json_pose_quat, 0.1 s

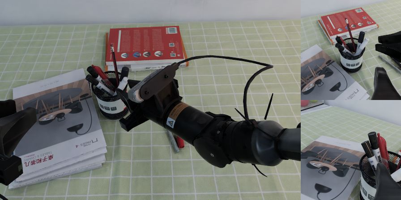R 362 99 164, 66 72 -22, 73 -68 -1, 25. L 200 209 307, 83 -35 -42, -39 -92 0, 26. Camera 21 32 558, 62 3 -78, 2 -100 -3
{"right": {"position": [0.362, 0.099, 0.164], "rotation": [0.253, -0.716, -0.310, -0.571], "gripper": 0.025}, "left": {"position": [0.200, 0.209, 0.307], "rotation": [0.107, 0.826, -0.168, 0.527], "gripper": 0.026}}

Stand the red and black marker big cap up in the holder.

{"right": {"position": [0.357, 0.094, 0.176], "rotation": [0.258, -0.706, -0.306, -0.585]}, "left": {"rotation": [0.108, 0.827, -0.167, 0.526], "gripper": 0.027}}
